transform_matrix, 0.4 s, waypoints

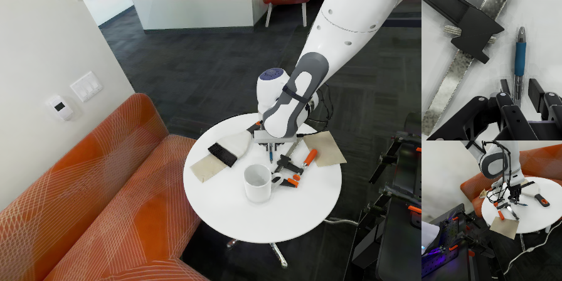R 576 -7 24, 0 -2 -100, 91 42 -1, 30. Camera 354 528 718, 50 -48 -72, -82 -54 -20
matrix: -0.420 0.908 -0.001 0.576 0.907 0.420 -0.021 -0.007 -0.019 -0.010 -1.000 0.024; gripper: 0.030

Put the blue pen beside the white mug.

matrix: -0.428 0.904 0.002 0.577 0.904 0.428 0.003 -0.004 0.002 0.003 -1.000 0.011
